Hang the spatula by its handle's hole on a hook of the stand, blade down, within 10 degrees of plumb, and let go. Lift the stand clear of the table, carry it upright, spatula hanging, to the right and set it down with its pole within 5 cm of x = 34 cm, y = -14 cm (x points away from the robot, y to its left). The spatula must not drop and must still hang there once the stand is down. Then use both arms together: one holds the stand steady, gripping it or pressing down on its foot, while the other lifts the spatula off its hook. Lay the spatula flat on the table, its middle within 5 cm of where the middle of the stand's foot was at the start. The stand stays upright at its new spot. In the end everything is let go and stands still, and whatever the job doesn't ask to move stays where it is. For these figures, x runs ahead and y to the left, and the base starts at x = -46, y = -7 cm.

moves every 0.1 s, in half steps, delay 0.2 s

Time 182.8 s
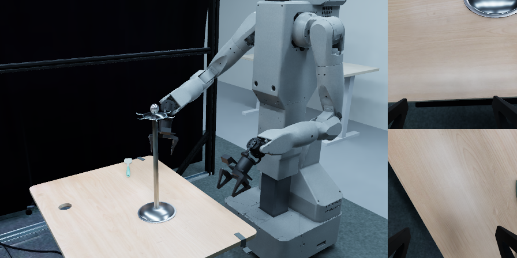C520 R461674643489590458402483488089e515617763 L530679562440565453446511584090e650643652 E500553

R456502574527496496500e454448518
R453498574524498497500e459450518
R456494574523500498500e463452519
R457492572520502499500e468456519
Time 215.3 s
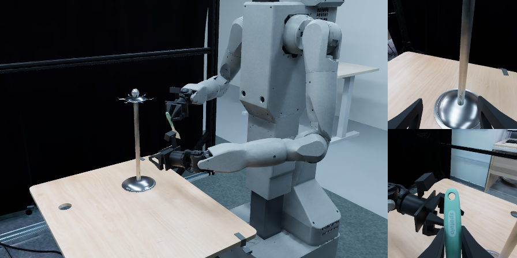C520 R475621608472519406404500528017e538624755 L461650582418514555556500583058e611638579 E500553

R507528442518490498490 L546498442500494500500
R501534441516492498490 L546498442500492500500
R499534437513492499490 L546498444501492498500
R497536436513492499490 L544500448499494497500
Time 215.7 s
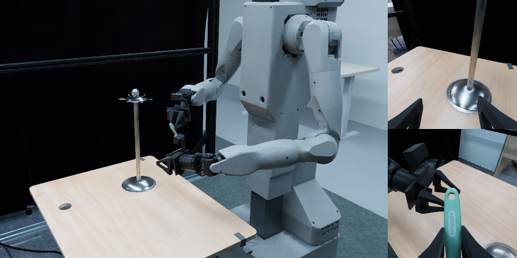C520 R478628598480535409402499521017e530626748 L469649569415515550551500586058e619638575 E500553

R494518455507494500490 L529502467
R494518455506494502490 L529498464500496500500
R497530447509494501490 L534494456502494501500
R496542437513492499490 L544496448501492498500
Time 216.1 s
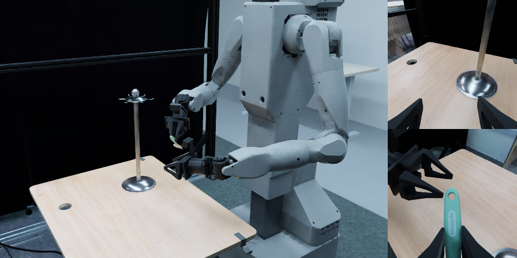C520 R479636588485543411401499516017e524629737 L476648559413516546547501588058e626637572 E500553

R495518453506494499490 L532502463
R494516455504494501490 L530498465498496499500
R497530447509492501490 L535492458500494500500
R496544437512492501490 L542490448501492498500
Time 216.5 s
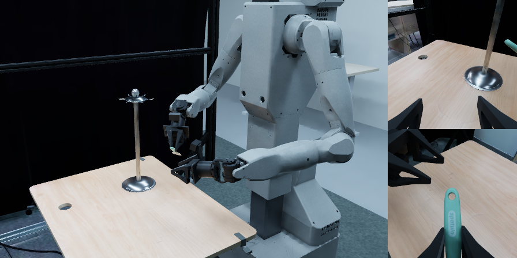C520 R479643579490549413401499510017e520631727 L483647549411517542542501591058e632635570 E500553

R496516452504496501490 L532500463
R496514452507494500490e469494453 L528488468499496497500
R501530445510492499490e463490444 L532472466499494497500
R492540437512492501490 L539464459499492497500
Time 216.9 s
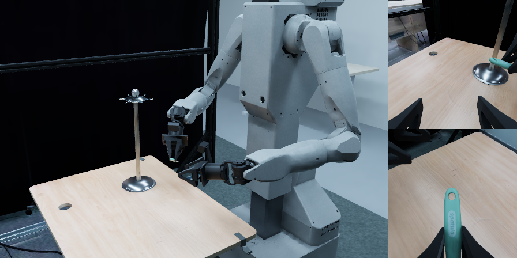C520 R480650569494554416400498506017e515631718 L489645540409518537538500593058e637634568 E500553

R489516455504494501490 L528480468499494497500
R496514452507494500490 L525476473499494497500
R503530445510492499490 L528464473499494497500
R498542434512492501490 L534452467499492497500
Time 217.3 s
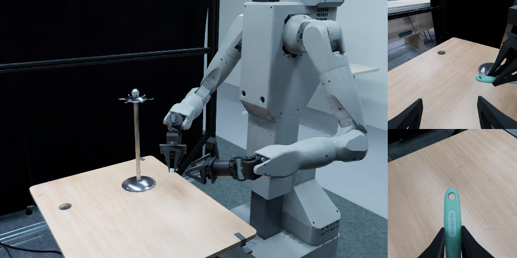C520 R480657560500560420400499499017e509629706 L496639532407520532533500595058e642632565 E500553

R500518450506494499490 L525470473498494496500
R493518452507494500490 L524470475498494496500
R490532450512494501490 L529464474501494496500
R480544448513494502490 L536454464501492496500
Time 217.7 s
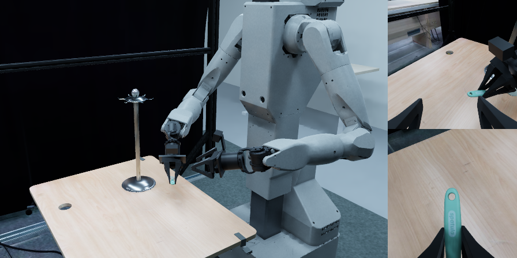C520 R480664551504566425400500495017e507628696 L500632526406522527528501596058e646630564 E500553

R482542447513494502490 L532458463498492496500
R476546450515496503490 L527464470498494496500
R478528464511498502490 L518480488
R473530472511500502490e483476450 L507494500
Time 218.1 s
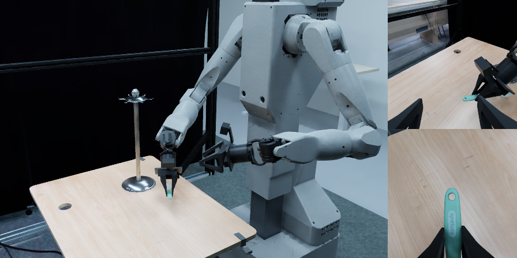C520 R477675543507573432400501491017e504625685 L506623518406525521522500598058e650628561 E500553

R470542473513498502490 L502502504
R465536484513500502490 L499502504
R470524477511500502490 L499502504
R475532473511500502490 L499502504
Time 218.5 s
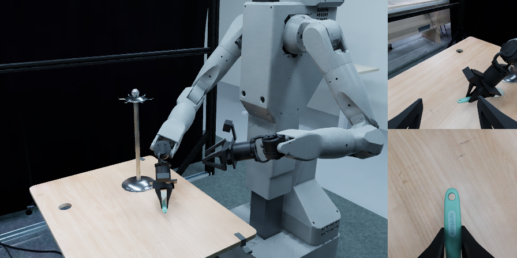C520 R472684540507580440400501490017e501621674 L508621517406526520521501598058e651627560 E500553

R481538475511500502490 L499500504
R492530483506498502490
R498514489502498501524
R498500492499500502524
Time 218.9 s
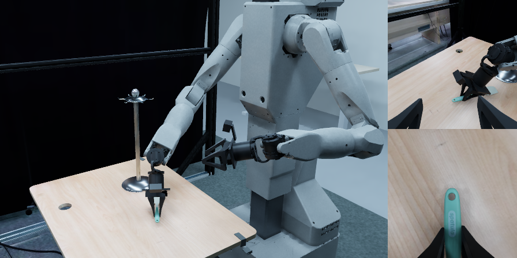C520 R466691537505584446400501491017e501617665 L508621517406526521521500598058e651627560 E500553

R501498496500500500521
R502498497
R502498497
R501498496
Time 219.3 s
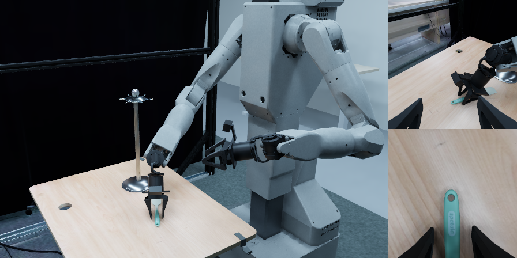C520 R466692536506584446400501491040e501617663 L508621517406526521521500598058e651627560 E500553

R501498496
R502470497491500499500
R503442499484500499500
R502456501488500499500
R500474514488500499500
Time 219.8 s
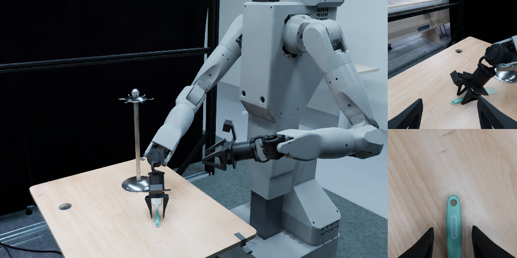C520 R468685533507580441401501489040e501617665 L508621517406526521522500598058e651627560 E500553

R509474516484500499500
R517472514483500496500
R510478514488502497500
R507484512491500499500
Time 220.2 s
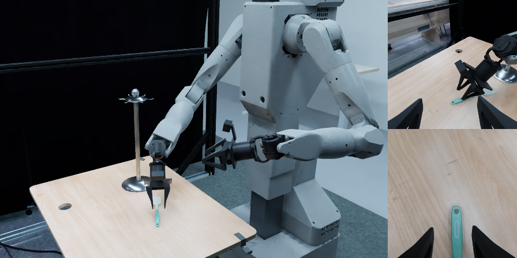C520 R469678535507574433401500490040e500619672 L508621517406526521522500598058e651627560 E500553

R507486507493500500500
R504490508493500500500
R506492506494500498500
R506494509494500498500
